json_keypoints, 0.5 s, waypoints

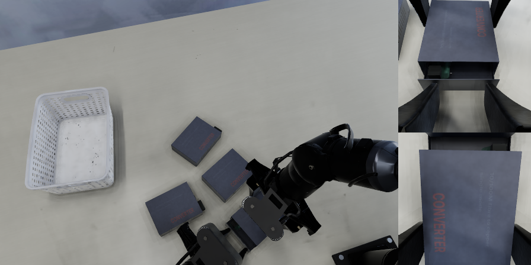R 165 -151 25, -6 14 -99, 91 42 0, 74. L 119 -60 18, 35 -74 -58, -90 -43 0, 40. Camera 66 21 620, 45 -12 -88, -25 -97 0
{"right": {"points": [173.0, -167.6, 143.7, 122.9, -170.7, 25.0, 207.9, -131.4, 25.1]}, "left": {"points": [77.7, 28.3, 87.6, 91.9, -73.1, 18.1, 146.5, -47.3, 17.9]}}

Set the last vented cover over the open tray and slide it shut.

{"right": {"points": [169.7, -154.8, 144.0, 124.1, -151.6, 25.8, 198.7, -118.1, 26.2]}, "left": {"points": [79.1, 22.8, 87.4, 93.4, -79.7, 19.6, 147.8, -54.0, 18.9]}}
